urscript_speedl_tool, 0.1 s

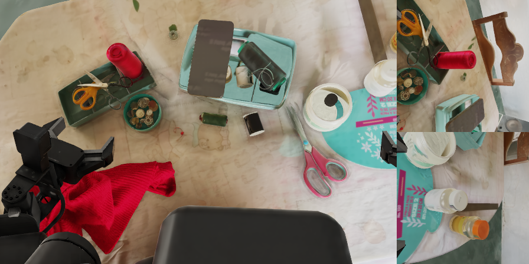R 286 741 125, -13 65 75, 98 -1 18, 99. L -313 737 140, 30 59 75, 93 -2 -36, 107. Camera 864, -13 98 17, 99 13 0

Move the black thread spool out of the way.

speedl(in_tool([0.061, -0.211, 0.121, 0.03, -0.40, -0.03]), a=5) # right
rq_move(51) # right
speedl(in_tool([0.000, 0.000, 0.000, 0.00, 0.00, 0.00]), a=5) # left
rq_move(0) # left
